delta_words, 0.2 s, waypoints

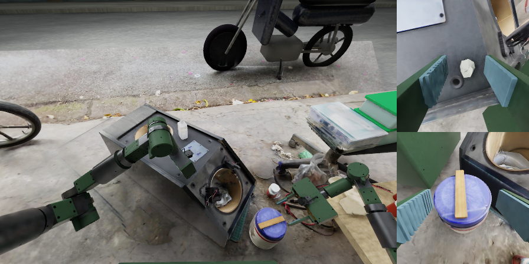R 354 716 282, -80 57 -21, -24 2 97, 79. L -51 576 392, 21 96 16, 59 0 -81, 45. Base. Camera 933, 0 69 73, 100 0 0

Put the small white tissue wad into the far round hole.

R right 25 up 2 away 31 tipnear 1 cw 8 tipright 4 open 1 L right 1 down 9 tipaway 0 open 1 B500500500
